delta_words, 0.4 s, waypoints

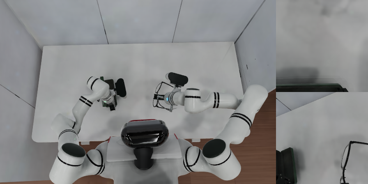R 88 1116 365, -33 89 30, 93 37 -8, 1. L -146 1245 366, 11 99 2, 18 0 -98, 3. Camera 1291, -1 94 34, 100 1 0

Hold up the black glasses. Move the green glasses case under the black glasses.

R right 51 up 30 away 2 tipaway 1 ccw 3 tipleft 17 close 1 L right 87 near 6 cw 18 close 3
